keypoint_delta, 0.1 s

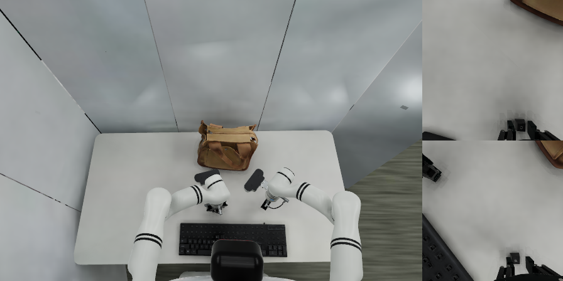R 225 1214 285, 1 100 0, 59 -1 81, 25. L 10 1215 263, 0 100 0, 97 0 25, 25. Camera 1246, -1 90 43, 100 1 0

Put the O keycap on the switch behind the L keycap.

R498500500497500496503500503 L502500498506500500497500498
